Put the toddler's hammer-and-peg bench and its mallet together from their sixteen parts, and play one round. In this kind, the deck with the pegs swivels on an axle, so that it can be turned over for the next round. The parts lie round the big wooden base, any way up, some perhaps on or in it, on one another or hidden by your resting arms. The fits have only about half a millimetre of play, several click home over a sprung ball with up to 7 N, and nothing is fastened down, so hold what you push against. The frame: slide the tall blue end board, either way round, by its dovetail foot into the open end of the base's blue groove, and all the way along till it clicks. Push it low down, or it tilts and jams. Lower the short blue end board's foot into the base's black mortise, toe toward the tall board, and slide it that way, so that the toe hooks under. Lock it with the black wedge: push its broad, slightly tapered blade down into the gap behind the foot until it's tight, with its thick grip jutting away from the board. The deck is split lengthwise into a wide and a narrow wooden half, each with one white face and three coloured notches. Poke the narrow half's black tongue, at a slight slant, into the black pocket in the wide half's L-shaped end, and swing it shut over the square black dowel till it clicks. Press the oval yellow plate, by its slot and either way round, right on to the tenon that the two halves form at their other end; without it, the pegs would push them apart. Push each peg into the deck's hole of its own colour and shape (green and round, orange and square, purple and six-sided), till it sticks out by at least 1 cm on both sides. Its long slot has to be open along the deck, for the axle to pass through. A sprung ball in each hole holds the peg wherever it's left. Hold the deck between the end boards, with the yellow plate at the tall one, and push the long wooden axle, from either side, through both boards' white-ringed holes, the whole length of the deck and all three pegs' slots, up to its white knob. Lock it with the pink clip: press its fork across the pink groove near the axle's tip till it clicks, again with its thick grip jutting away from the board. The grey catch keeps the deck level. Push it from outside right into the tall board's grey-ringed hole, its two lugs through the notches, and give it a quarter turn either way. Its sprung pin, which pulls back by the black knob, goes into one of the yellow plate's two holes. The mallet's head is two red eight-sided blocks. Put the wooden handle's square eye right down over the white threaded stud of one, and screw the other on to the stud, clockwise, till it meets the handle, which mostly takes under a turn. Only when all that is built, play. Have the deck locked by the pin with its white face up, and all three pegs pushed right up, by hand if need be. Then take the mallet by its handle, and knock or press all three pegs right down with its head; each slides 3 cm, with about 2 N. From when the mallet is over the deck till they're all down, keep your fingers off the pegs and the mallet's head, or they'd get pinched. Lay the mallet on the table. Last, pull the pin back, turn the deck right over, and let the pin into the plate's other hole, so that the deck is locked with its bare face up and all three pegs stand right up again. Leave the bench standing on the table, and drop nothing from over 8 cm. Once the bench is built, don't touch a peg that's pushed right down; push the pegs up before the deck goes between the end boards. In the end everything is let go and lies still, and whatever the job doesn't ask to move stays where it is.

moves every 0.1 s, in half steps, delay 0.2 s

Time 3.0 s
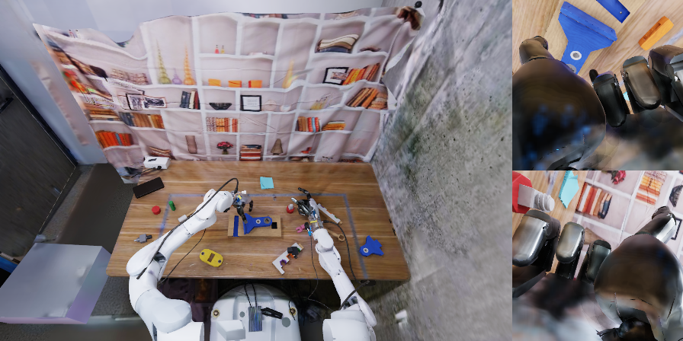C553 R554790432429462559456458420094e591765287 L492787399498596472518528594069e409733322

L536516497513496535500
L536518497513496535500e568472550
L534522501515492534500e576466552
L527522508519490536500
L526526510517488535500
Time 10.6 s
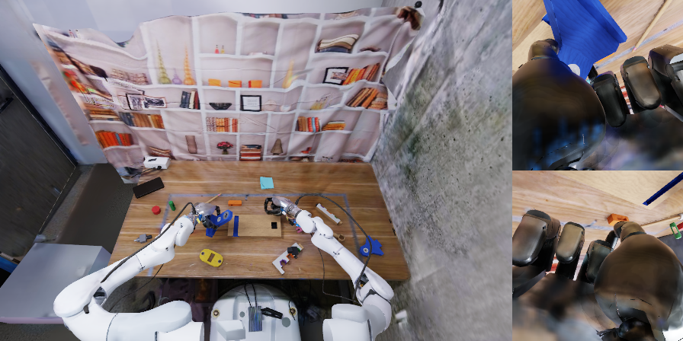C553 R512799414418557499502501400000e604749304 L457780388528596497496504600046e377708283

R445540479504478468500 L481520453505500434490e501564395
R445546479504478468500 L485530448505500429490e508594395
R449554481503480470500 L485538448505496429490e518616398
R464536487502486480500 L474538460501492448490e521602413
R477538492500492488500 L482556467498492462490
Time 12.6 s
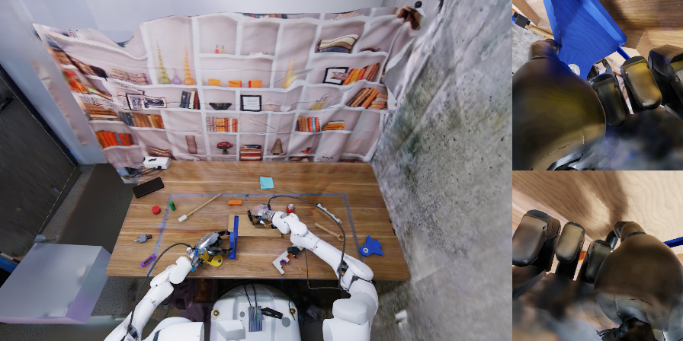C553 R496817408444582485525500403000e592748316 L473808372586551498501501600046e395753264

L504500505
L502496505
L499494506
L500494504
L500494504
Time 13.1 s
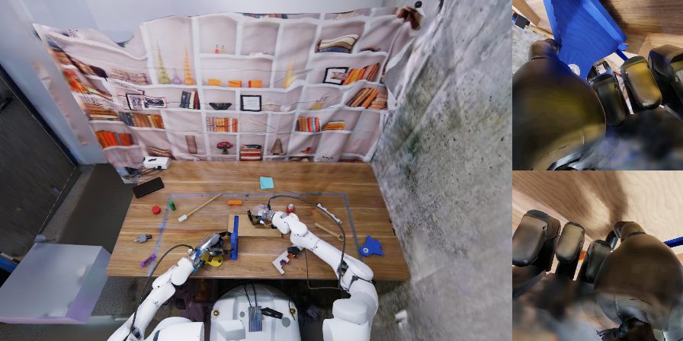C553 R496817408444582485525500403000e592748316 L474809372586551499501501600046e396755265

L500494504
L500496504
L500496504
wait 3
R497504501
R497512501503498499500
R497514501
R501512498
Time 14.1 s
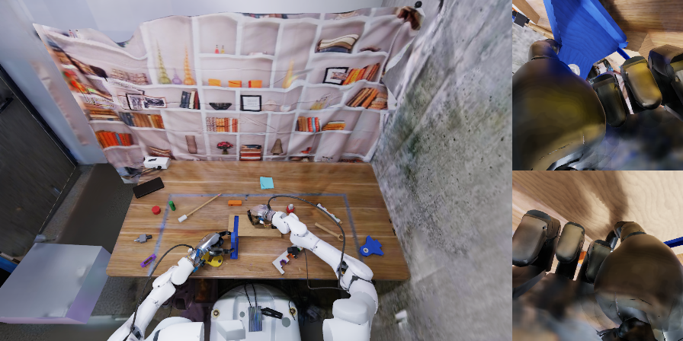C553 R496818408445582486526501403000e592748316 L474809372586550499501500600046e397755265

R501512498
R502514497
R502514497
R503518495
R504518493
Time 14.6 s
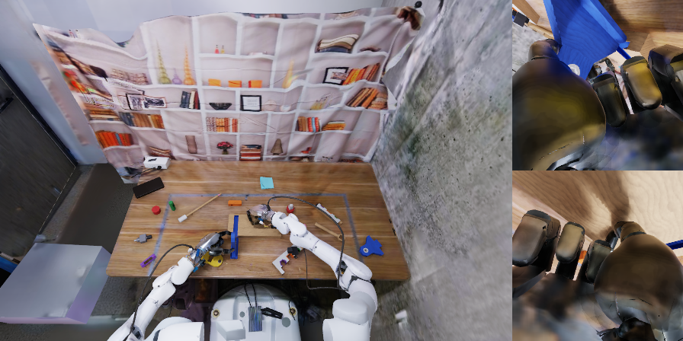C553 R496818409444582486526502404000e591749316 L474809372586550499501500600046e397755265

R504518493
R507518492
R507518492
R507518492
R507516492
R507516492
R507516492
R507516492
R507516492
R507514492
R507514492
R507514492 L501498503499500497490
R505516491 L503496506
R507518492 L504498505
R507520492
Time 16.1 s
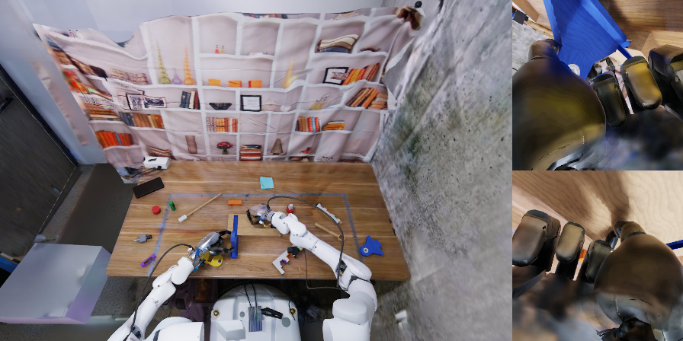C553 R495818409444582487527502404000e591749316 L474808373587549500500500600046e397755265

R507520492 L502504497
R508520490 L502504497
R508518490 L502504497
R508518490 L502504497
R508518490
R508518490
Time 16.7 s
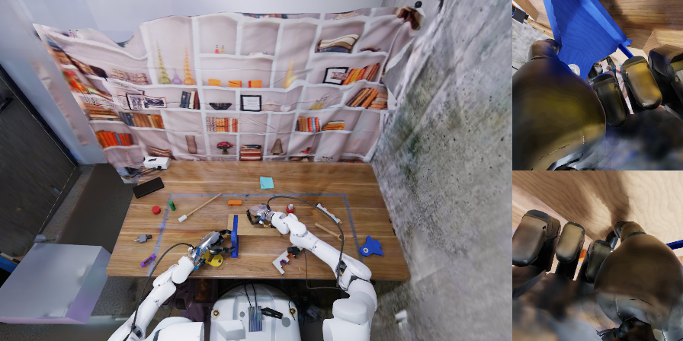C553 R495818409444582487527503404000e591749316 L475808373587549499501500600046e397755266

R508518490
R508518490
R508518490
R508518490 L496500503
R508518490 L494502506
R508518490 L494502506
R508518490 L497498505
R508518490
R508518490
R508518490
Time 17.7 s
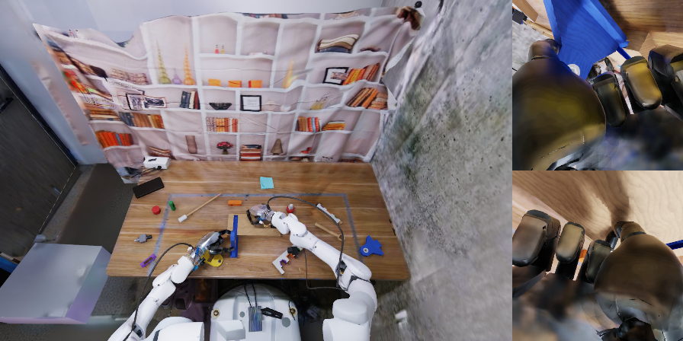C553 R495818409444582487527503404000e591749316 L474808374587549499501500600046e397755266

R508518490
R508518490
R508520490
R508520490
R508520490 L500500504499502502490
R508520490 L501498507
R508520490 L499498511
R508520490 L498500512
R508520490 L499502513
R508522490 L501502514
R508522490 L501500514
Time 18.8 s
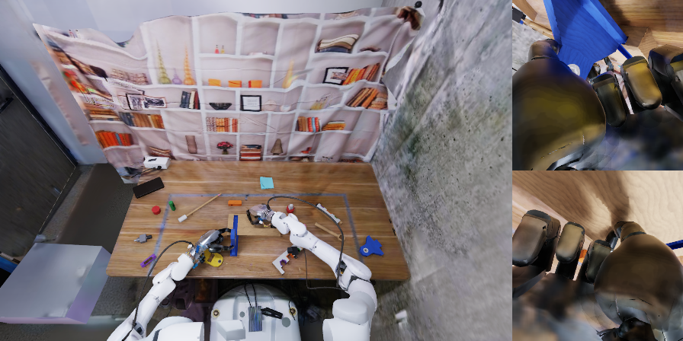C553 R495818409444582487527503404000e591749316 L474808376587550498502501600046e398756268

R508522490 L500500516
R508522490 L500500512
R508520490 L500500512
R508520490 L502502513
R508518490 L501500514
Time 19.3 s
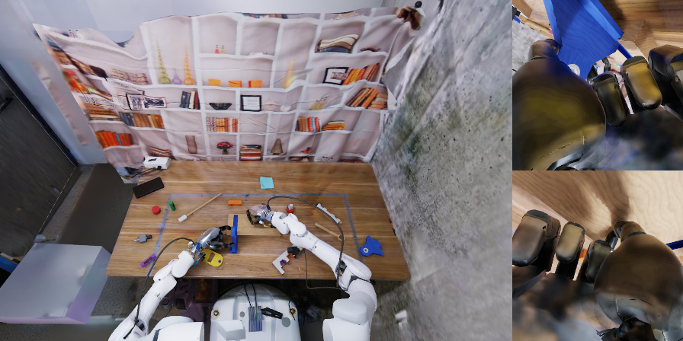C553 R495818409444582487527503404000e591749316 L474808379587550498502501600046e399756271

R508518490 L499500513
R508518490 L501500514
R508518490 L501500514
R508518490 L501500514
R508520490 L501500514
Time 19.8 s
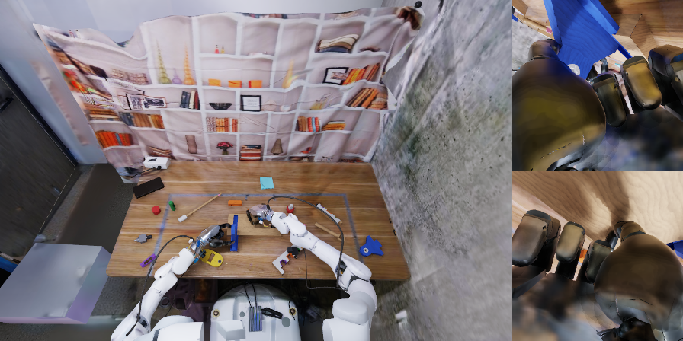C553 R495818409444582487527503404000e591749316 L474808382587550498502501600046e400757273

R506522490 L500500516
R507524488 L500500516
R505522487 L499500518
R505522487 L500500516
R506522485 L500500500
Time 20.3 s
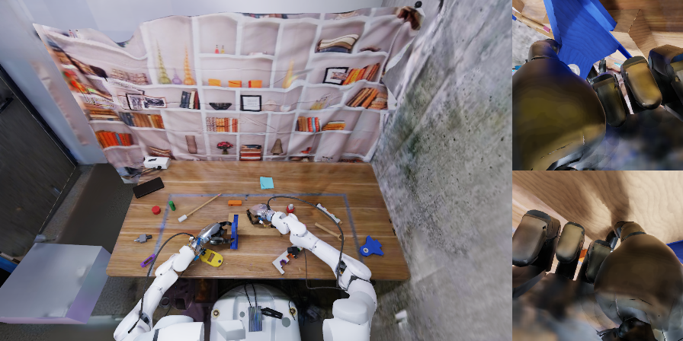C553 R495818410444582488526503404000e591749316 L474808385587550498502501600046e401758275

R506524485 L500500500
R506524485
R506524485
R506522485
R506522485
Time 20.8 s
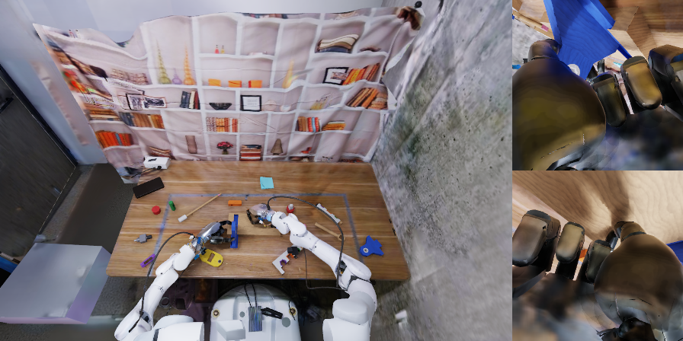C553 R495818410444582488526503404000e591749316 L474808386587550498502501600046e401758276

R506520485
R506520485 L500500500500502500522
R506520485 L500500500500502500522
R506524485 L500500500500500500519
R506526485
R506528485
R506526485
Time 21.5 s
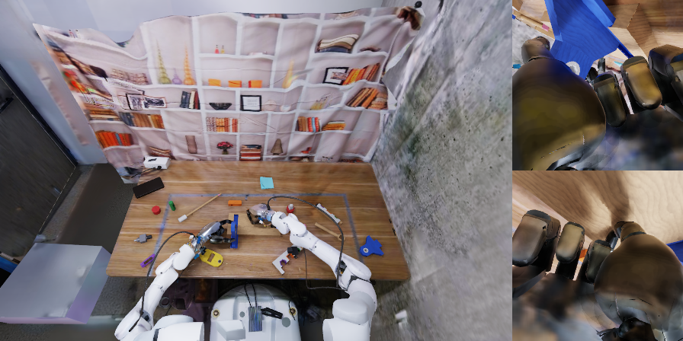C553 R495818410444582488526503404000e591749316 L474808386587550498502501600064e401758277

R506526485494500499500
R506524485494500499500
R506522485
R506520485
R506518485
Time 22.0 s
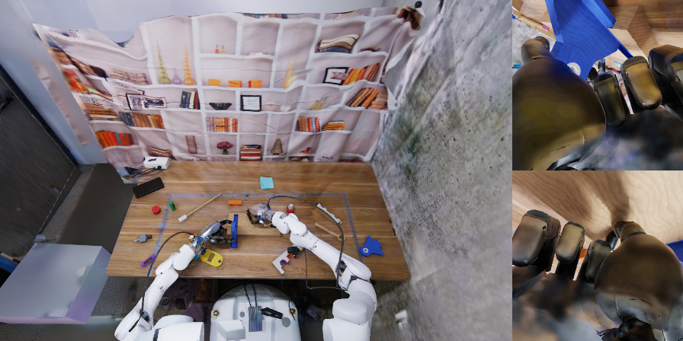C553 R495818410443581487526503404000e591749316 L474808386587550498502501600064e401758276

R506520485
R506522485
R506524485
R506528485
R506528485 L483482502
R506526485 L465464501
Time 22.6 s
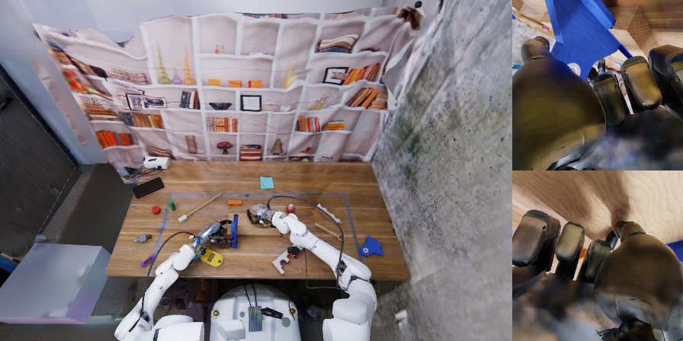C553 R495818410443581487526503404000e591749316 L474808386587550498502501600064e400757276

R506524485 L450458504
R506520485 L448462503
R506518485 L444472501
R506520485 L441478499
R506522485 L462444499509504509460
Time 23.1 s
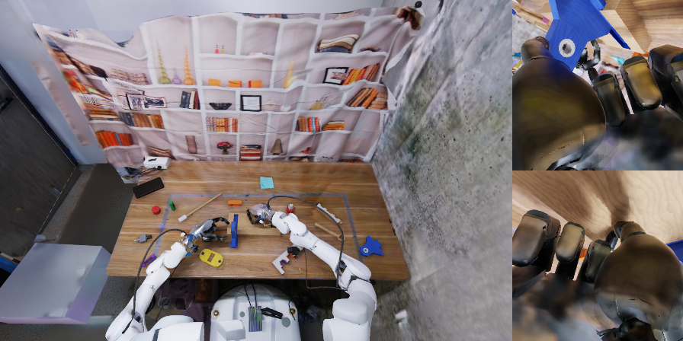C553 R495818410443581487526503404000e591749316 L463800386587550498502501600064e395752275

R506524485 L487404499516508516460
R506528485 L505392498525512521460
R506528485 L508412493528514525478
R506526485 L509438489528514525495
R506522485 L510448490528514525500
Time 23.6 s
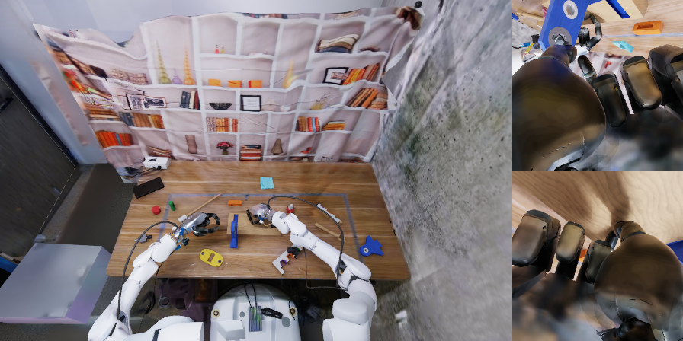C553 R495818410443581487526503404000e591749316 L459783385578562500510488599000e387742273

R506520485 L512460486528516525500
R506518485 L514464487528516525500
R506520485 L515472485529514523500
R506524485 L516476484529514523500
R506526485 L516484479528514525500
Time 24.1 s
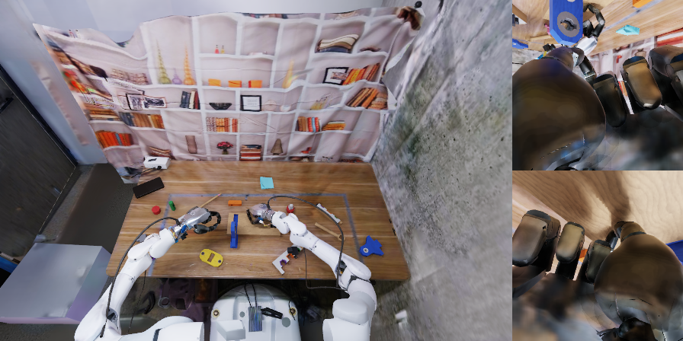C553 R495818410443581487526503404000e591749316 L461775383563578508527469591000e383734272

R506528485 L518486480528514525500
R506526485 L519492478526514524500e499500486
R506522485 L520496477526514524500e502508485
R506520485 L520500477527514522500
R506520485 L522502478529514523500
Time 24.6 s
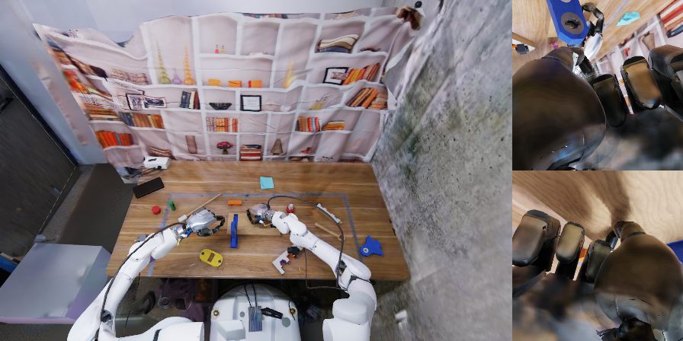C553 R495818410443581487526503404000e591749316 L464775378545587521546458578000e381731270

R506522485 L520508477526514524500
R506526485 L521510475526514524500
R506528485 L520514477526514524500e505514482
R506528485 L523518476526514524500e506518481
R506524485 L523520476527514522500
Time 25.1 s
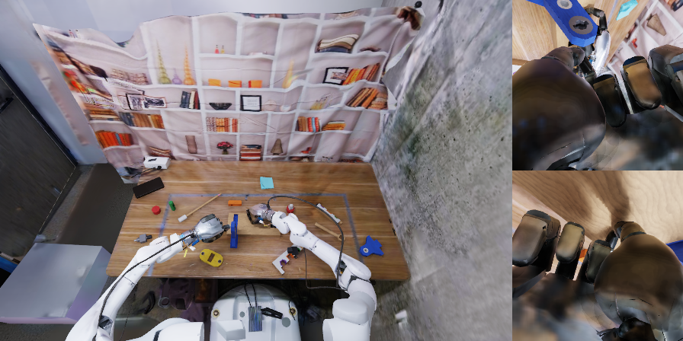C553 R495818410443581487526503404000e590749316 L468779373528588538565454560000e381731266

R506520485 L522522478527516522500
R509518484 L520528477526514524500
R507520483 L522534478526514524500
R506522485 L523538476524516523500
R507526488 L520542477524514523500
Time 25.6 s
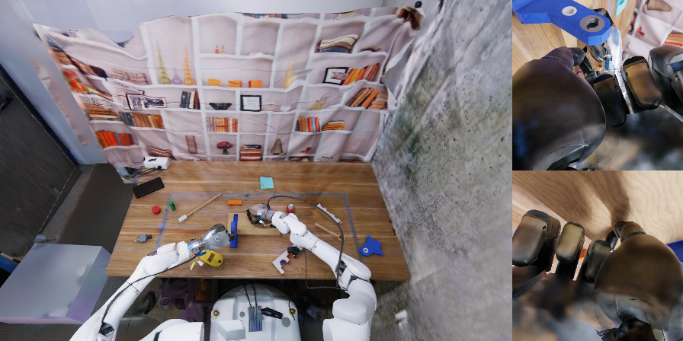C553 R495818410443581487526503404000e590749316 L471786369514581557581458540000e382733263

R507528488 L518548480524514523500
R508528486 L519554478522514522500
R508522486 L516564484522514519500
R508522486 L514568487522512519500
R508520486 L510556490514508512500
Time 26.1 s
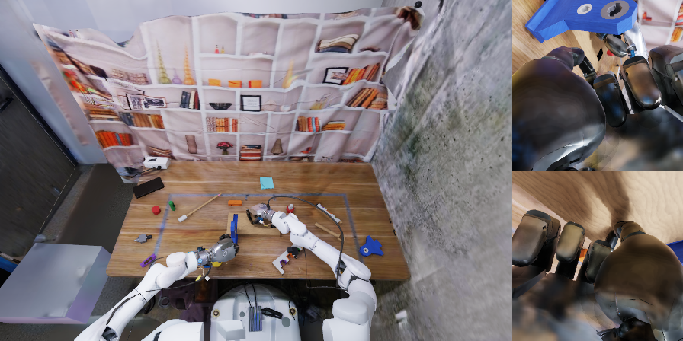C553 R495818410443581487527503404000e590749316 L473799365505568573593471521000e383736261

R508522486 L510548494506506506500
R508524486 L505546503506504506500
R508528486 L504544505504502505500
R508530486 L505536503503502502500
R508528486 L504528505503502502500
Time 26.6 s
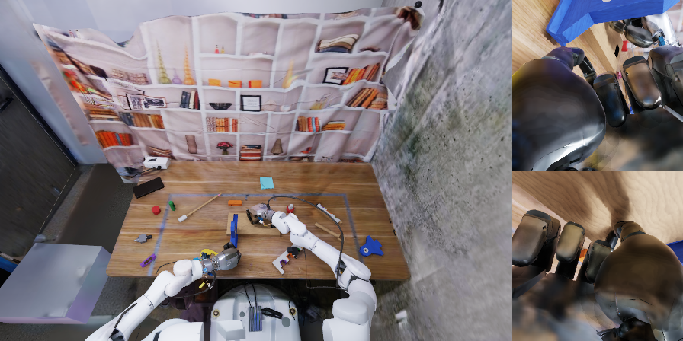C553 R495818410443581487527503404000e590749316 L474812365503562578597478514000e386741261

R509524484496500495500 L503518504
R509522484496500495500 L503512506
R509522484495500497500 L503508511
R509524484 L504508514
R509526484 L504508514502500501500
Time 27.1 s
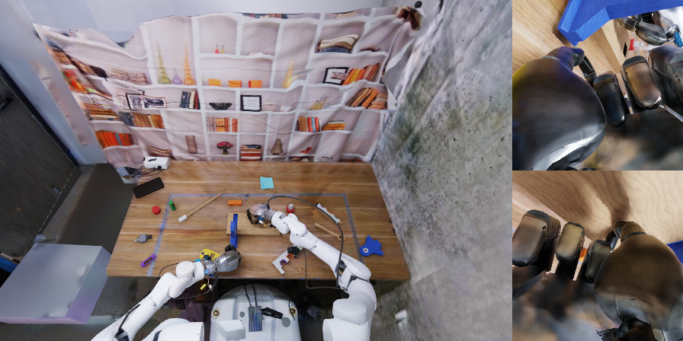C553 R495818410443581487526503404000e590749316 L475817366503561579597479512000e388745261

R509528484 L502510513
R509528484 L502508508
R509526484 L502504505
R509524484
R509522484
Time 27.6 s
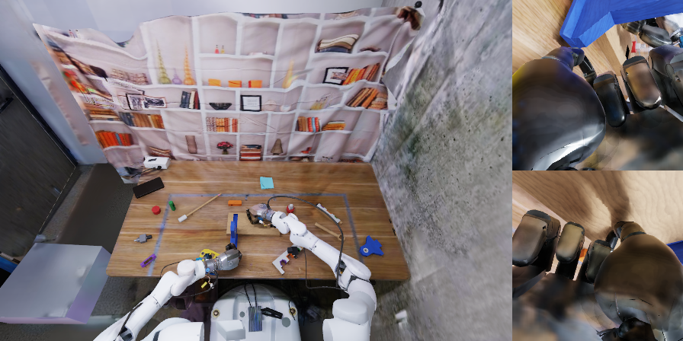C553 R495818410443581487527503404000e590749316 L475819368503560580597479512000e390747263

R509522484
R509522484
R508526486
R508528486
R508530486
R509526484
R509522484495502497500
R509520484495502497500
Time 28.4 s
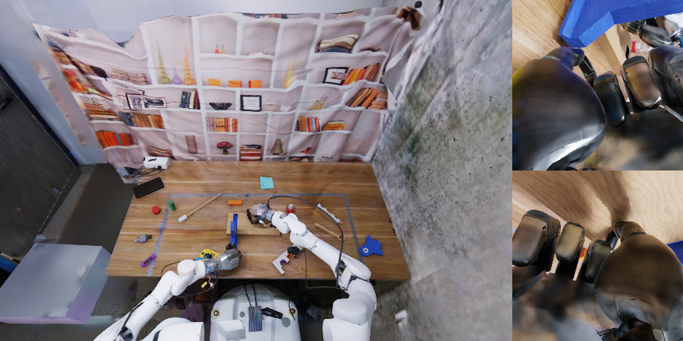C553 R495818410443581487527503404000e590749316 L475819368503560580597479512000e390747263

R509522484
R509526484
R509528484
R508530486 L500498509
R508528486 L498498515
R509526484 L497496521
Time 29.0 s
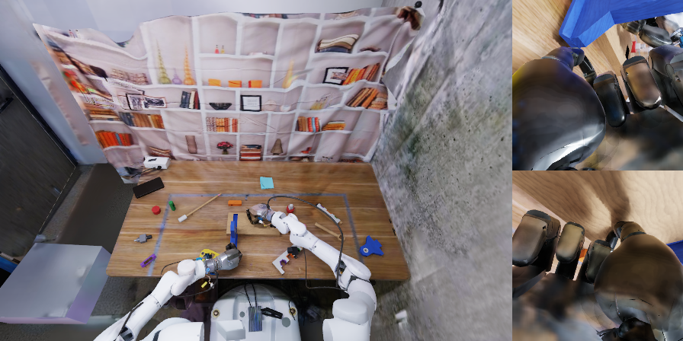C553 R495818410443581487526503404000e590749316 L475819369503560580597479512000e390747263

R509524484 L499496518
R509522484 L501496519
R509522484 L501498519
R509524484 L499500522
R507526483 L497500526
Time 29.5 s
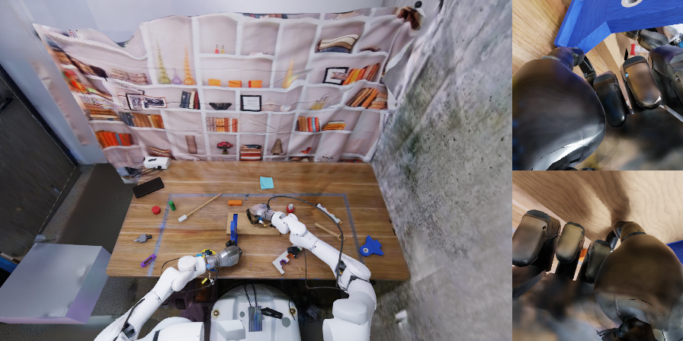C553 R495818410443581487526503403000e590749316 L475818372504561579597479512000e391748266

R504528481 L496500528
R501528478495498497500 L495500529
R500526475495498497500 L500500500500500500500
R497526473494496499500 L500500500
R497528473494496499500
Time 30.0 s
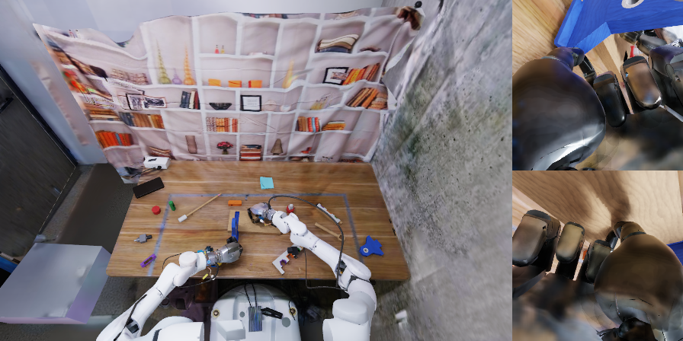C553 R496818412444582489525504403000e590749316 L476818376504561579597478511000e392750269

R499528474494498499500 L500498504
R499526474494498499500
R499526474494498499500
R499526474494498499500
R499526474494498499500 L501500507
R499528474494498499500 L500500516
R499528474494498499500 L499498522
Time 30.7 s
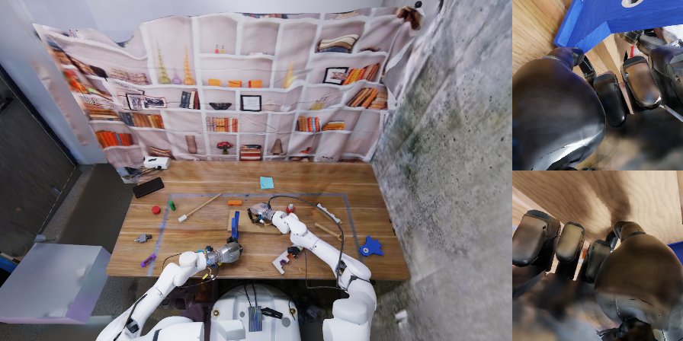C553 R496818412444582489525504403000e590749316 L476818376504561579597479511000e392750269

R497528473492496498500 L497498526
R495528472492496498500 L500500500500500500500
R495528472492496498500 L500500500
R494530469494498499500
R494528469494498499500
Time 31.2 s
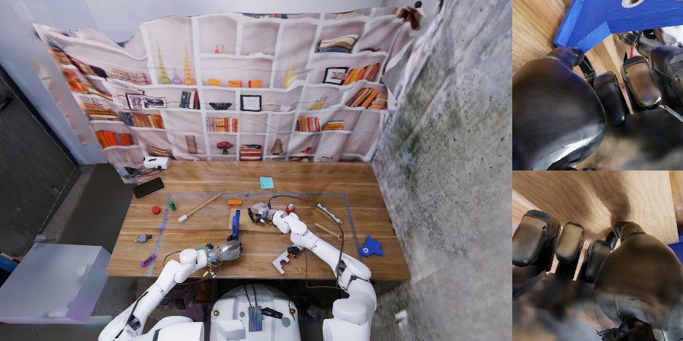C553 R497818412444582489525504403000e590749316 L477818378505561579597478511000e393751271

R494528469494496499500
R494528469494496499500
R495526472494496499500
R495526472492496498500
R495528472492498498500 L498500508
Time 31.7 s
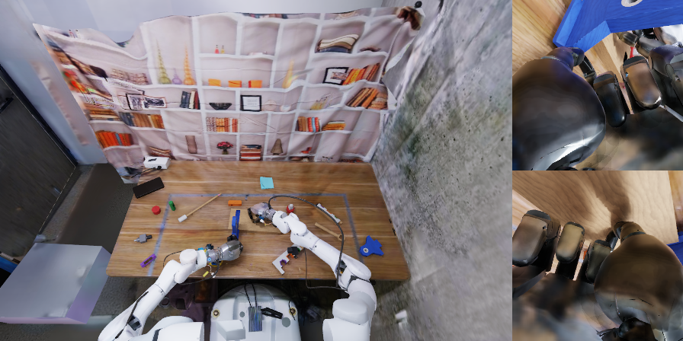C553 R497818412444582489525504403000e590749316 L477818378505561579597478511000e393751271

R495530472494498499500 L498498515
R495530472494498499500 L497498521
R496528470494496499500 L494496527503500502500
R496528470494496499500 L493496528
R498530471494496499500 L495496525
R498532471492498498500 L495496525
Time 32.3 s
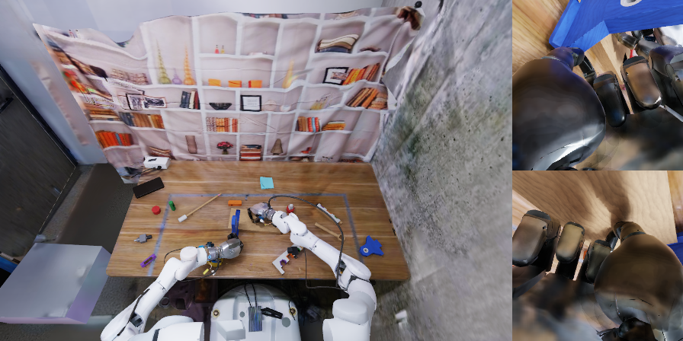C553 R496818412444582489525504403000e590749316 L477818381506561579597478509000e394751274

R498534471492498498500 L495496525502500501500
R498532471492498498500 L494498524
R499530472492498498500 L494498524503500502500
R499528472492498498500 L494498524
R499528472492498498500 L493498526
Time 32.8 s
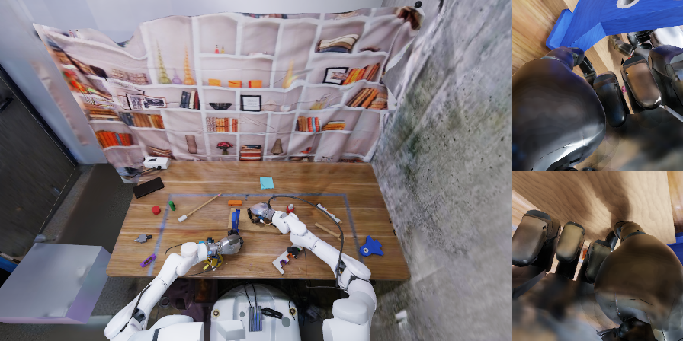C553 R496818412443582489525504403000e590749316 L477818386507560580597478508000e396752277

R499528472492498498500 L491498525
R499528472494498499500 L491498525503500502500
R499528472495498497500 L492498523
R500528475495498497500 L490498522
R500528475492498498500 L491498520
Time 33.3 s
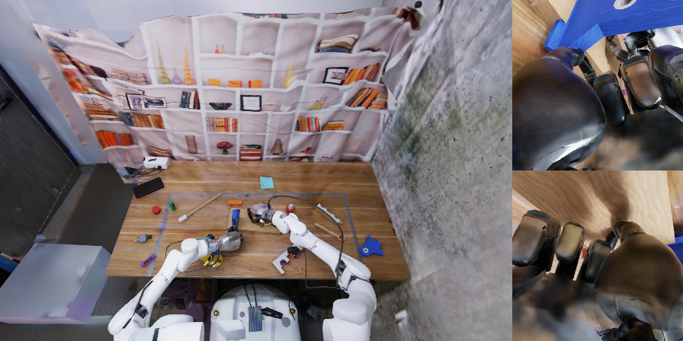C553 R496818411443582489525504403000e590749316 L477817390507559580597478507000e397753280

R500530475492498498500 L492496518
R502530476492498498500 L492496518
R502528476494498499500 L492496518
R502526476495498497500 L491496520503498502500
R502528476495498497500 L491496520
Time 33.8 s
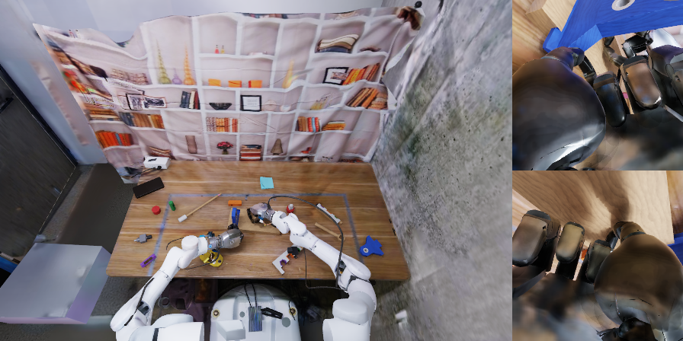C553 R496818411443582488525504403000e590749316 L477817393507559580597478507000e398753282

R502528476492498498500 L491496520
R502530476492498498500 L491496520
R504530477495498497500 L491496516
R504530477495498497500 L491496511
R504530477495498497500 L491498509
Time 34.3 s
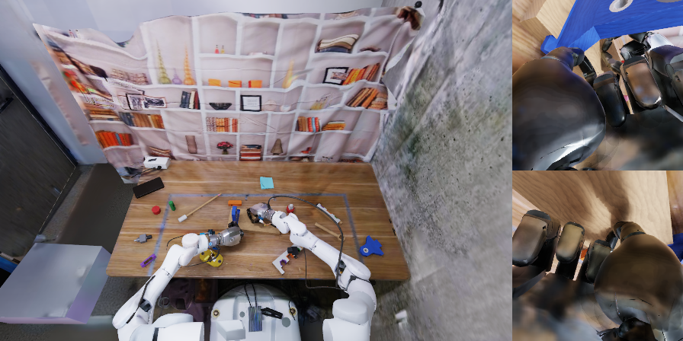C553 R496818411443582488526504403000e590749316 L477816396507558581597479507000e399753284

R504530477492498498500 L492498507
R504530477492498498500 L492498507
R504530477495500497500 L493498508
R504528477495500497500 L493498508
R504528477495498497500 L493498508
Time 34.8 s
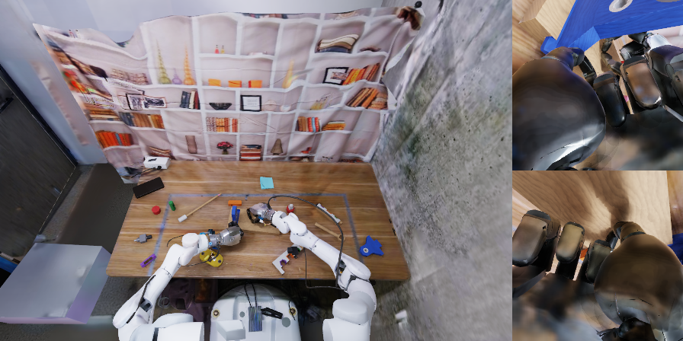C553 R496818411443582488526504403000e590749316 L477816396507558581597479507000e399753284

R505530475492498498500 L493498505
R504532477492498498500 L494498506
R504532477493498496500 L494498506
R504530477493500496500 L495498504
R506528476493500496500 L495498504
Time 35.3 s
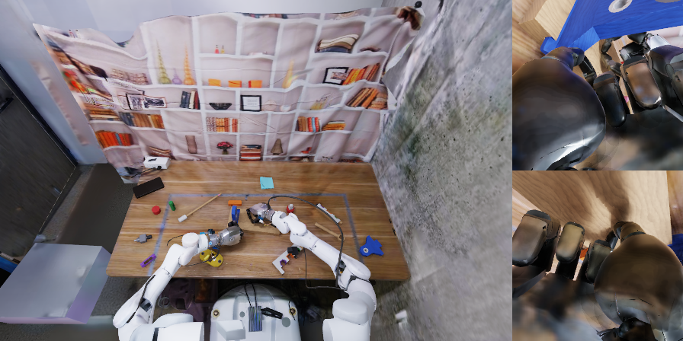C553 R495818411443581488526504404000e590749316 L477816396506558581597479507000e399753284

R506530476495498497500 L496498503
R506532476495498497500 L496498503
R505534478495498497500 L496500503
R505534478495500497500 L496500503
R505532478493500496500 L496500503
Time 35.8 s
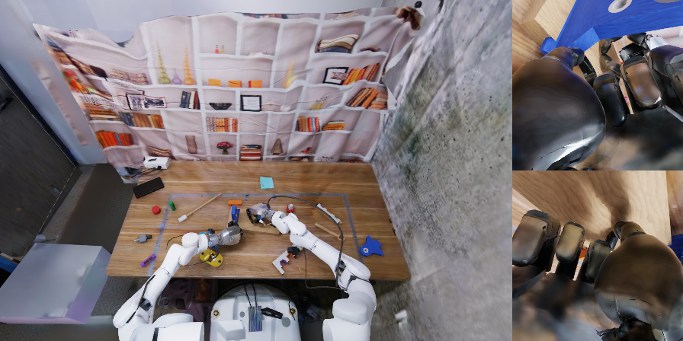C553 R495818411443582488526504404000e590749316 L476816397506558581597479508000e399753284

R506532476493500496500
R506530476493500496500
R506530476493498496500
R506532476493498496500
R506534476492498498500
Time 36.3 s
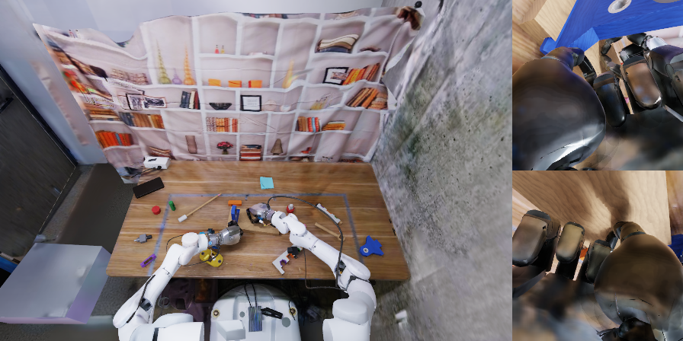C553 R495818411443582488526504403000e590749316 L476816397506558581597479508000e399753284

R506534476492498498500
R506532476493500496500
R506530476493500496500
R506530476495500497500
R506530476495498497500
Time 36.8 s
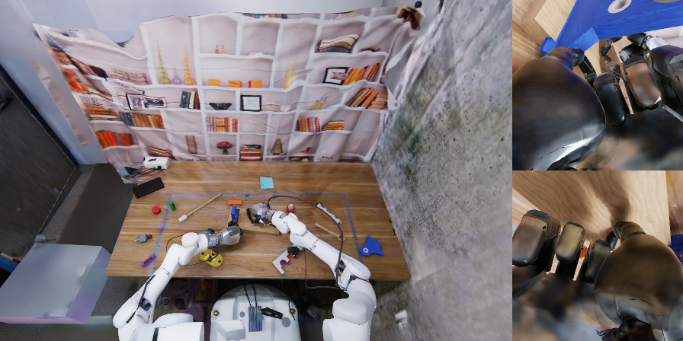C553 R495818411443581488526504403000e590749316 L476816397506558581597479508000e399753284

R506532476493498496500
R506534476493498496500
R508534477493500496500 L495498502
R508532477493500496500 L491498504501502498500
R508532477493500496500 L489496508501504498500
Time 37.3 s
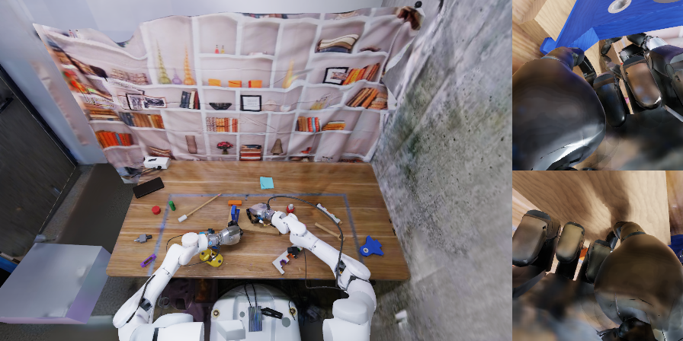C553 R495818411443582488526504404000e590749316 L476816397506558581597479507000e399753285

R508532477493500496500 L486496508502504501500
R509532480493500496500 L485496510502504501500
R511534481493500496500 L488496509502504501500
R512532482493500496500 L491496509
R512532482493500496500 L494498506
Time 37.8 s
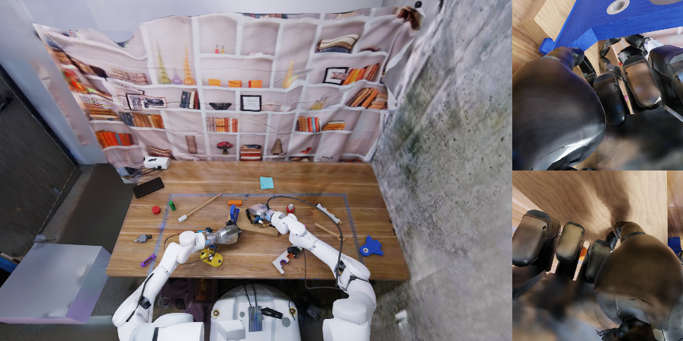C553 R494818411443581488526504404000e590749316 L474815398510557581598478504000e398752285

R514532483493500496500 L495498504
R514530483493500496500 L495498504
R514530483493500496500 L495498504
R514530483495500497500 L495498504
R514532483495500497500 L495498504
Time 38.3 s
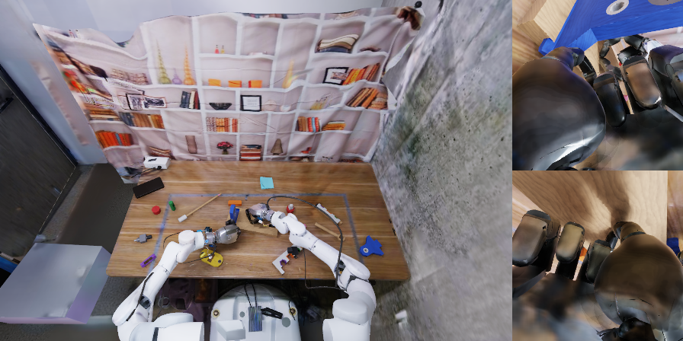C553 R494818410443581487527504404000e590749316 L474815398510557581598478504000e398752286

R514534483493502496500 L495498504
R514534483494502494500 L498498503
R514534483494502494500 L498498503
R515532481494500494500
R515532481493500496500
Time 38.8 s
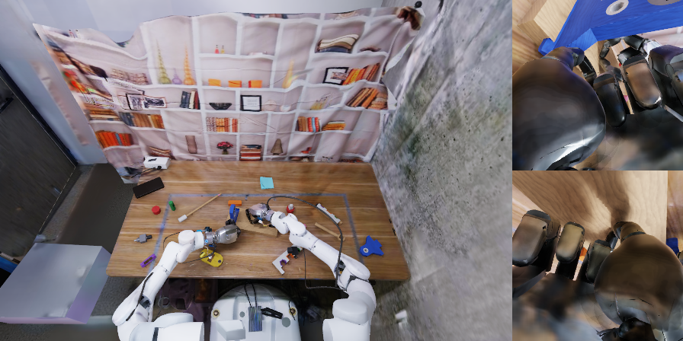C553 R494818410443581488527504404000e590749316 L474815398510557582598479504000e398752286

R515532481493500496500
R515532481493500496500 L494500503500504500500
R515534481493502496500 L490500506
R516534484494502494500 L487500507500506500500
R516534484494502494500 L486500508500506500500
R516534484494500494500 L483500509499506502500
